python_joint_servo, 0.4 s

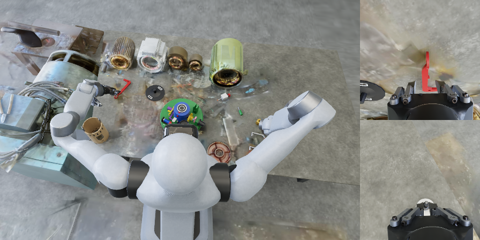R joints 69 49 -165 104 -117 34 18, 249 -581 73, -24 -44 -87, -88 47 1, 12. L joints -12 -36 69 -49 108 -18 -33, 686 431 63, 56 -30 -77, 46 89 -1, 42. Camera -170 2 1291, 46 0 -89, 2 -100 1
right.servo_j([1.199, 0.848, -2.879, 1.824, -2.042, 0.601, 0.310])
right.gripper.move(0.012)
left.servo_j([-0.205, -0.622, 1.212, -0.851, 1.880, -0.314, -0.580])
left.gripper.move(0.042)

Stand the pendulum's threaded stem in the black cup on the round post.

right.servo_j([1.226, 0.857, -2.893, 1.836, -2.044, 0.600, 0.316])
right.gripper.move(0.000)
